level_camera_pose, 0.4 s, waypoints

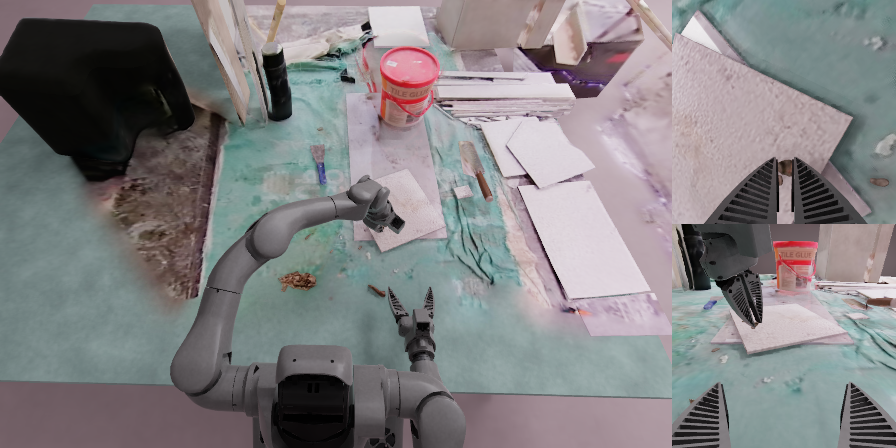R 229 1119 423, 2 36 93, 100 -3 -1, 119. L 160 1135 671, 19 95 24, -63 31 -72, 14. Camera 1187, -1 86 52, 100 1 0
R557780356502536593600497499119 L540784418519595524437531428014

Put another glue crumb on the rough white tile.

L539787418518595524438530428031
